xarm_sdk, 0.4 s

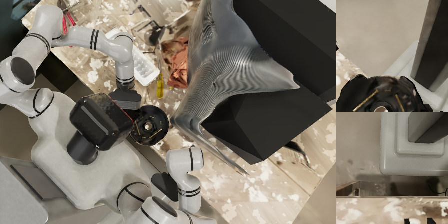R 155 -166 97, 0 6 -100, -5 100 6, 31. L 131 52 64, -44 -37 -82, -63 77 -1, 3. Camera 75 -197 1345, 14 14 -98, 69 -72 0
right.set_servo_cartesian([155.3, -165.6, 96.8, 176.3, 0.2, -176.9])
right.set_gripper_position(427)
left.set_servo_cartesian([131.5, 51.7, 63.8, -179.4, -35.1, -140.9])
left.set_gripper_position(38)

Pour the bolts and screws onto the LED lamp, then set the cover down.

right.set_servo_cartesian([155.2, -165.3, 96.8, 176.3, 0.1, -176.9])
right.set_gripper_position(431)
left.set_servo_cartesian([149.8, 107.0, 73.8, -180.0, -34.9, -127.8])
left.set_gripper_position(0)
